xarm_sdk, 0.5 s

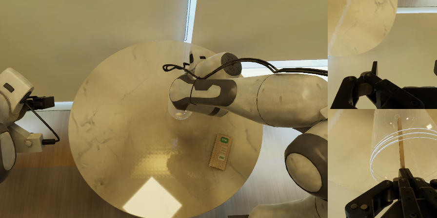R 524 -44 150, 29 38 -88, -78 63 2, 5. L 354 365 411, 52 0 -85, -1 100 0, 87. Camera -10 29 1117, 42 -2 -91, -4 -100 0
right.set_servo_cartesian([523.6, -44.1, 150.3, 178.9, 28.2, -129.4])
right.set_gripper_position(47)
left.set_servo_cartesian([353.9, 365.1, 411.2, -179.8, 31.2, -179.4])
left.set_gripper_position(844)

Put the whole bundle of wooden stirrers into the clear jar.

right.set_servo_cartesian([519.7, -47.5, 134.2, 180.1, 27.8, -127.8])
right.set_gripper_position(0)
left.set_gripper_position(850)
